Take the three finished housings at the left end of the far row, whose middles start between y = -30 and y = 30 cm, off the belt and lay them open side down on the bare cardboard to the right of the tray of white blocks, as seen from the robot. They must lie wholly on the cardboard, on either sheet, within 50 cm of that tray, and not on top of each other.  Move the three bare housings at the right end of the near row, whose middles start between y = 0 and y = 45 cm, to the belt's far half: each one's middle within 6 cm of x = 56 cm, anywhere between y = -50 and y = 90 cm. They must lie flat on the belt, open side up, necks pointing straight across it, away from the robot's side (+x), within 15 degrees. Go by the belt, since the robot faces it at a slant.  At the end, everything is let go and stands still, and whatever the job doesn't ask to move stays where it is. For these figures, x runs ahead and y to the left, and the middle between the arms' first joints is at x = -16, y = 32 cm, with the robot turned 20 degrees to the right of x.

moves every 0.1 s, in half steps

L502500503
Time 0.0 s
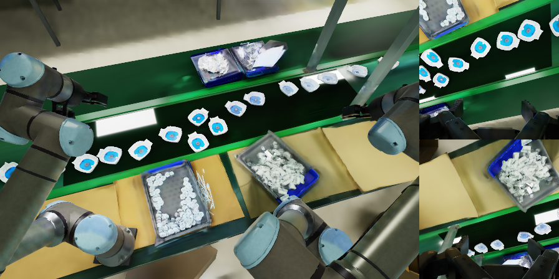C557 R626657381501588547400498505088 L405657392504588548400501506088

L511498514496504501500
L523498530491506502500
L537496547487512503500
L548500562485514504500
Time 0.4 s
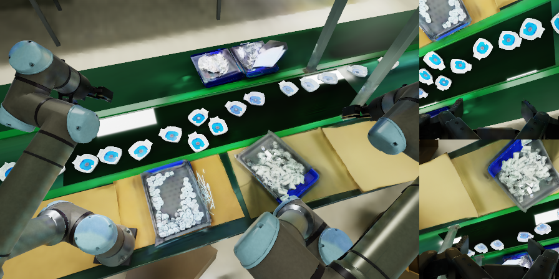C557 R626657381501588547400498505088 L409657399505590542401500511088

L560504575481518505500
L571514589478518504500
L581524602474522502500
L589538611472524504500
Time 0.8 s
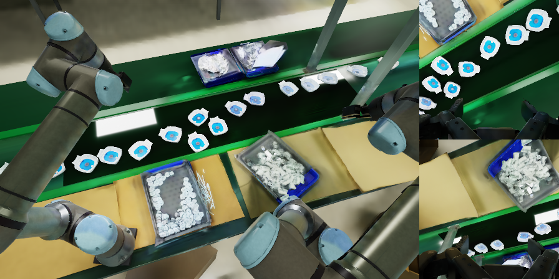C557 R626657381501588547400498505088 L422660415507596528403500524088

L597554619470526503500
L601572621468524502500
L605590623467524500500
L606608620469526499500
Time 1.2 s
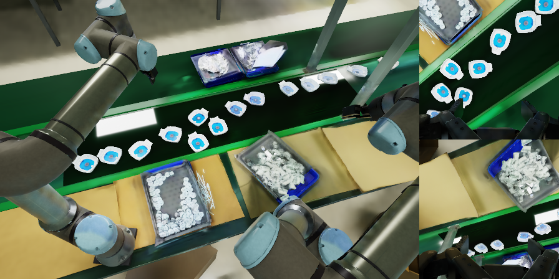C557 R626657381501588547400498505088 L439671435509599509407505536088

L607626615469526499500
L602642606468524497500
L599654595468522497500
L589660583469520496500
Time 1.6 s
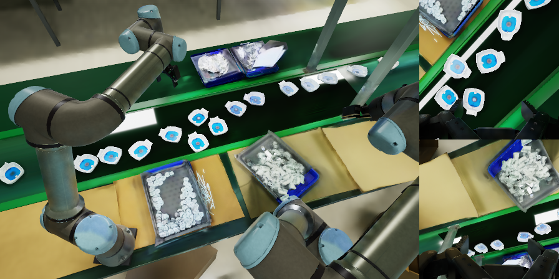C557 R626657381501588547400498505088 L459700457510598485415516550088

L584664569471520495500
L574662556474518495500
L566656543475516494500
L553642530479512496500
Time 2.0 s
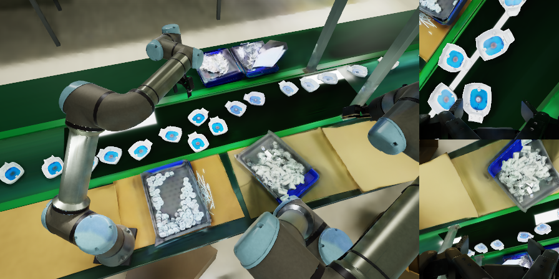C557 R626657381501588547400498505088 L473729466511594468421528555088

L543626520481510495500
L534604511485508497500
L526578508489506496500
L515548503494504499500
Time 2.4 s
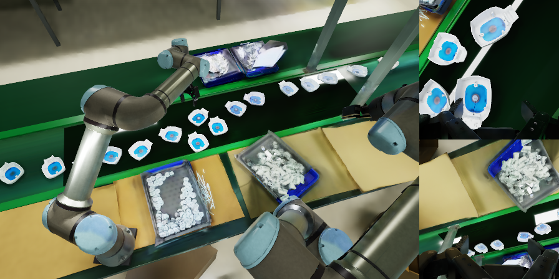C557 R626657381501588547400498505088 L478746469511591459424534556088

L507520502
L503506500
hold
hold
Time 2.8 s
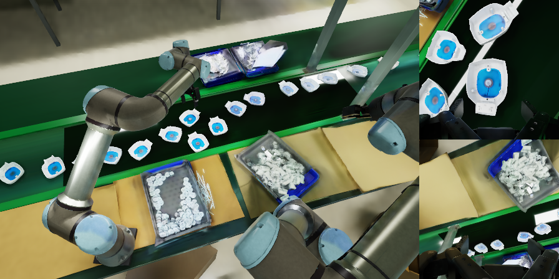C557 R626657381501588547400498505088 L479748469511590458425535556088

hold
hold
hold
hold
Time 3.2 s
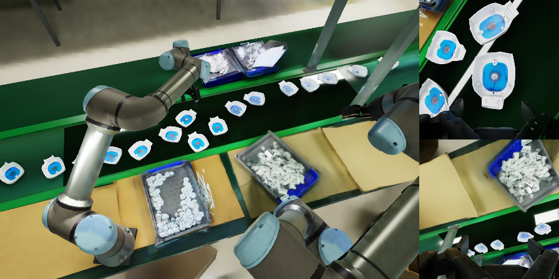C557 R626657381501588547400498505088 L479748469511590458425535556088

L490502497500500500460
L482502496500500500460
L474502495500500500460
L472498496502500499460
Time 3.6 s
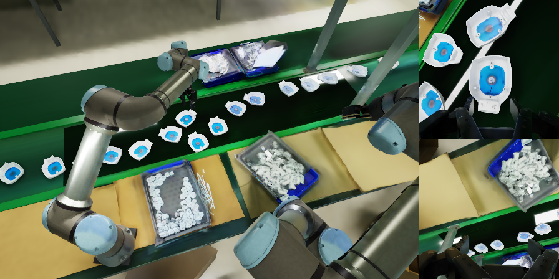C557 R626657381501588547400498505088 L476750468510590458425535556053

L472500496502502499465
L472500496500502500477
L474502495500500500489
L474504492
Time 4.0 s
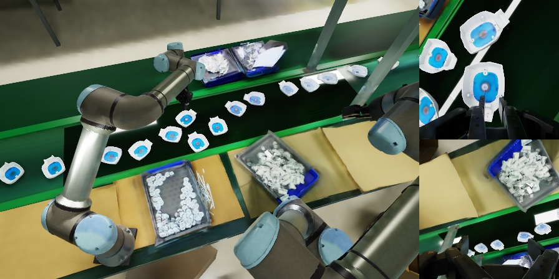C557 R626657381501588547400498505088 L471751467510590458425535557024

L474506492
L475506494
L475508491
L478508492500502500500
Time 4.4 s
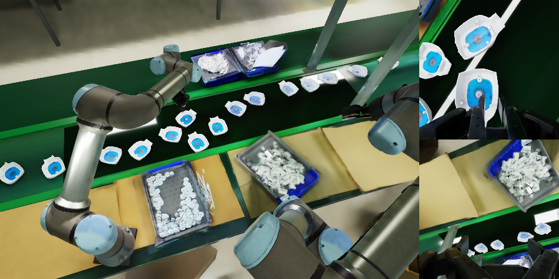C557 R626657381501588547400498505088 L468752465510590458425535556024

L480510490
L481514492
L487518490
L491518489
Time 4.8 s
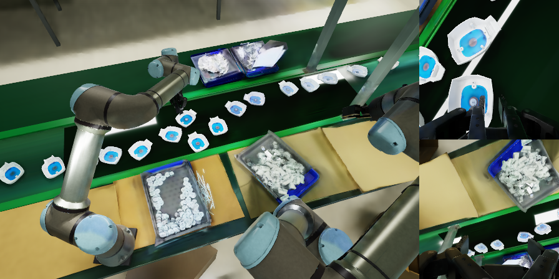C557 R626657381501588547400498505088 L464756464510590458426535557024

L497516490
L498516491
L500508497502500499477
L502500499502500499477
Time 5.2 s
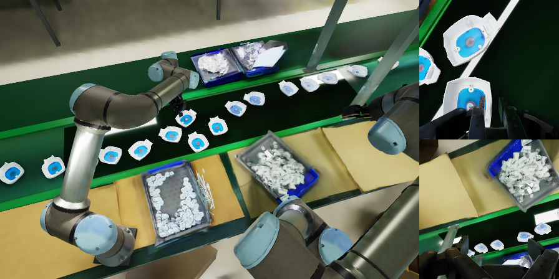C557 R626657381501588547400498505088 L464759462510590458426535557016

L500494500500500500477
L500494500500500500491
L500494500
hold
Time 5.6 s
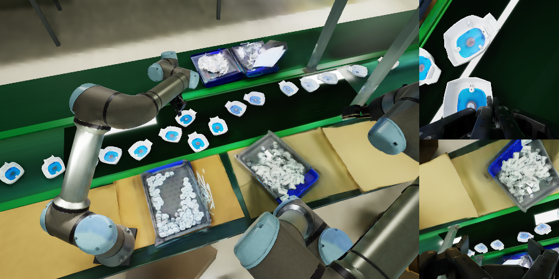C557 R626657381501588547400498505088 L464759462510590458426535557003

L500472500
L500450500
L504444502505508491498
L507456499512518480498
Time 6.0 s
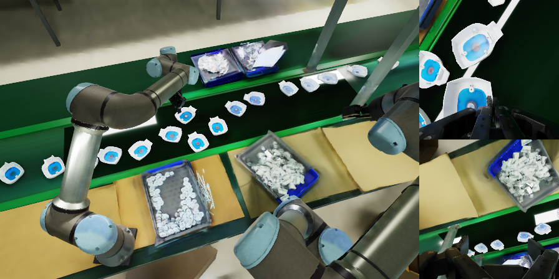C557 R626657381501588547400498505088 L464752462511590458427535558003

L514462495516524472498
L517460492518526471498
L524456489518526471498
L527454486518526471498
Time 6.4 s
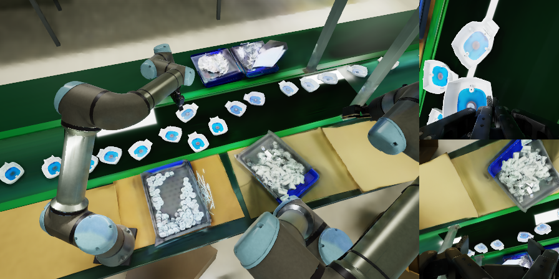C557 R626657381501588547400498505088 L467746460521592466445540573003

L535448483517526469498
L539446482517526469498
L544444479518526468498
L546444477518526471498
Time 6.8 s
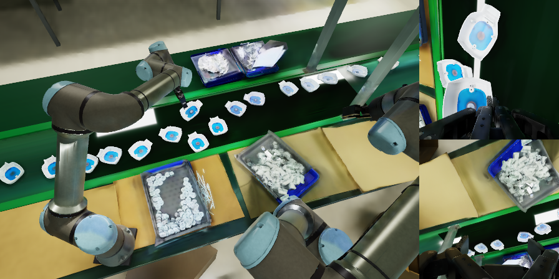C557 R626657381501588547400498505088 L475735457535589472468540586003

L550440476518526471498
L552440475518526471498
L553436474518526468498
L555436473518526468498
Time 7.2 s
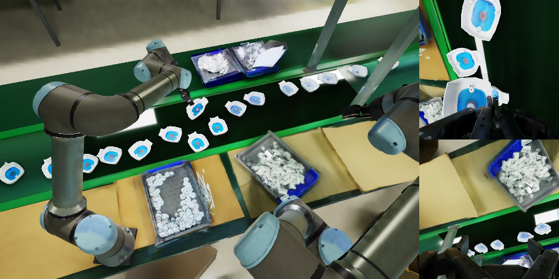C557 R626657381501588547400498505088 L485724452548584475491533594003

L556434472518526471498
L558434470518526471498
L558434470518528471498
L558434470518528468498
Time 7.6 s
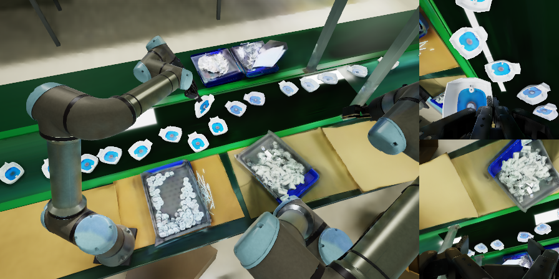C557 R626657381501588547400498505088 L496712447559577475512522597003

L560434469518526471498
L560432469518526471498
L561432468518526471498
L560432469518526468498
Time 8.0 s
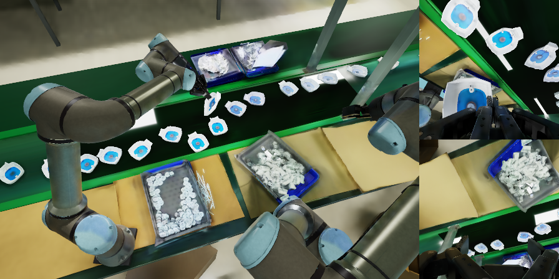C557 R626657381501588547400498505088 L507700441569568473531506595003

L560432469518526468498
L560434469518526471498
L560434469518526471498
L560432469518526471498
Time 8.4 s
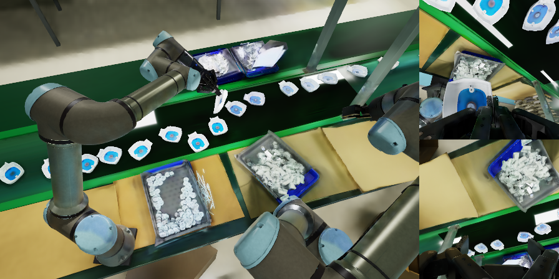C557 R626657381501588547400498505088 L518688435576557468546488588003

L560432469518526468498
L560432469520526470498
L558436470515524473498
L556440472513520477498
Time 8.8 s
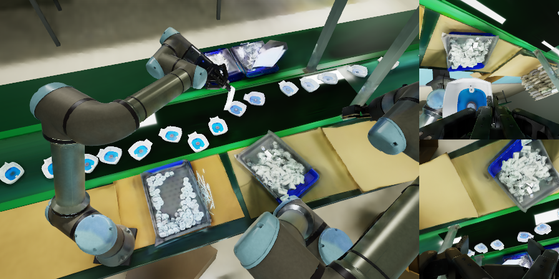C557 R626657381501588547400498505088 L528676430579547461556470577003

L535464483507512487498
L514486495504504495498
hold
hold
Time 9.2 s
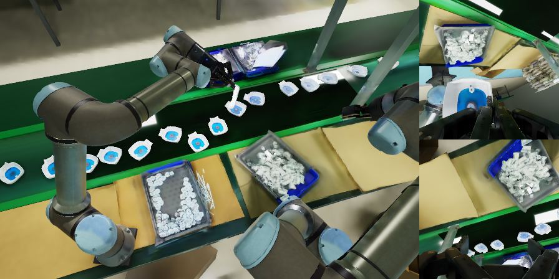C557 R626657381501588547400498505088 L531672428580544459557466575003

hold
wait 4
R491500512503494500500
R466502547510474500500
R421504591522448498500
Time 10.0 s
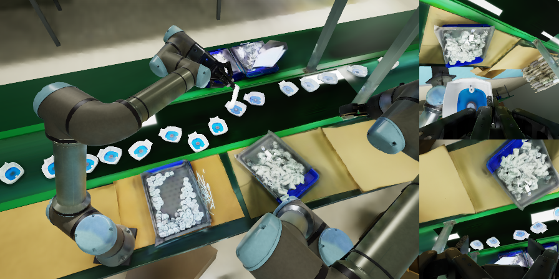C557 R622657386496586550400498495088 L531672428580544459557466575003

R371506625534422499500
R323506634544404499500
R281504622553394500500
R250500592557392502500
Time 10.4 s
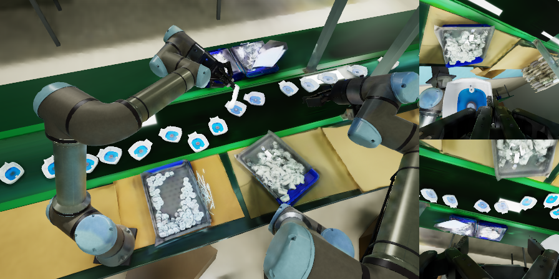C557 R588658409462570561421509440088 L531672428580544459557466575003

R237496552559394505500
R246494512558402506500
R277494480553416510500
R326496465540436509500
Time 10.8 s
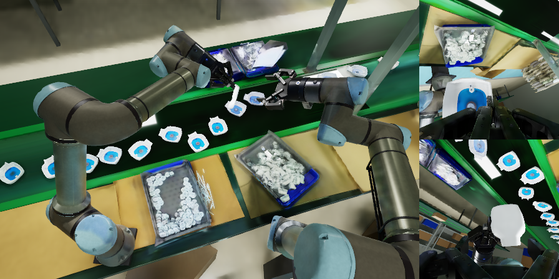C557 R544656411426547548465534413088 L531672428580544459557466575003

R393498469526460508500
R452500484512484503500
R489500496
hold
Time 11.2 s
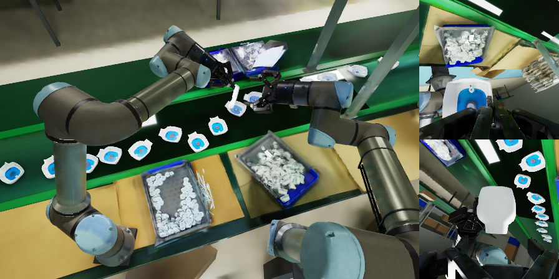C557 R535656408419541542475541412088 L531672428580544459557466575003

hold
hold
R495504504
R480512513498502501500
R463520524
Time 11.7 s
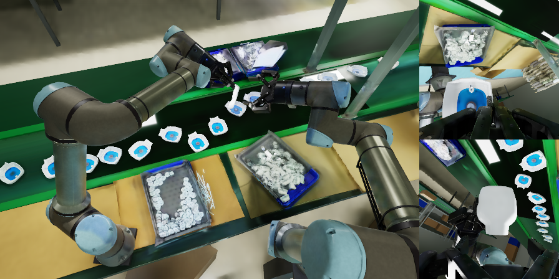C557 R532657410419541543474541412088 L531672428580544459557466575003

R450526526497504502500
R450526524498504504500
R462516517498504504500
R482510506
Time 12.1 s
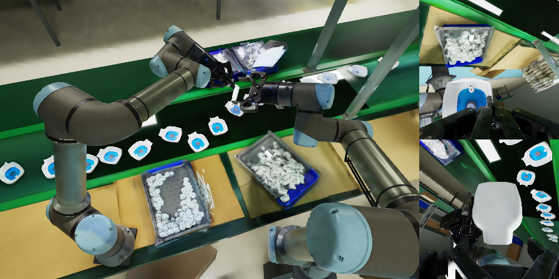C557 R525661413419540544472539412088 L531672428580544459557466575003

R496502501
hold
hold
hold
R500500500500500500460
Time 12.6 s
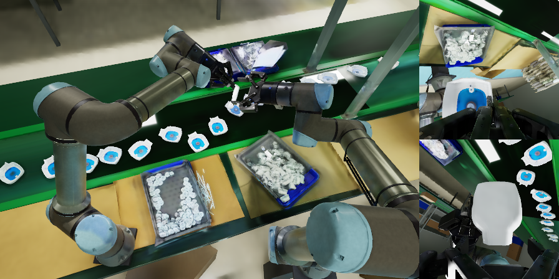C557 R524661413419540544472539412087 L531672428580544459557466575003

R500500500500500500460
R500500500500500500460
R500500500500500500460
R500498500500500500460
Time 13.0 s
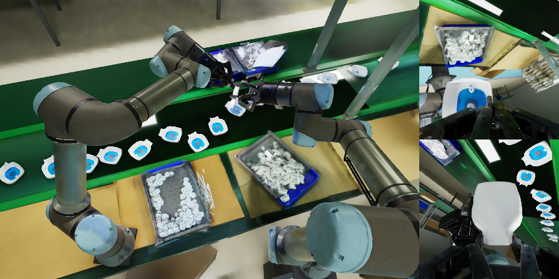C557 R524661413419540544471539412045 L531672428580544459557466575003

R500498500500500500460
R500498500500500500460
R500498500500500500460
hold
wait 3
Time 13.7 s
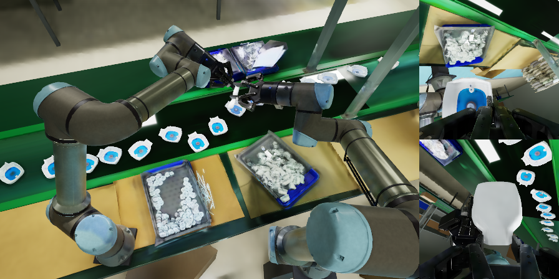C557 R524661413420540544471539412045 L531672428580544459557466575003

L500500500500500500522
L500500500500500500522
L500500500500500500522
L500500500500500500510
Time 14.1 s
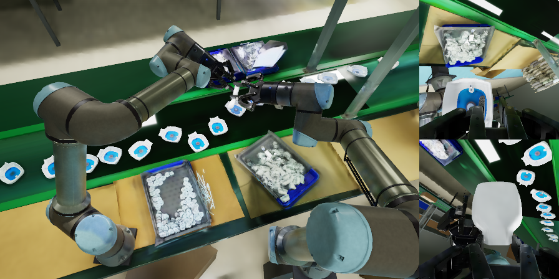C557 R524661413420540544471539412045 L531672428580544459557466575024

L486488508
L469476516
L456464521
L453460521
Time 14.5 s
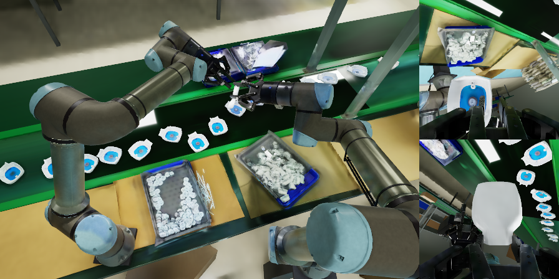C557 R524661413420540544471539412045 L526669431580544459557467575024

L470472513
L488486507
L502496499
L502496499
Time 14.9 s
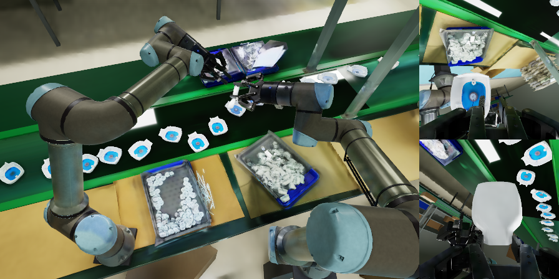C557 R524661413420540544471539412045 L523666433580544459557466575024

hold
hold
R507508509496504501490
R525526536484512499490
R555556571466524496490
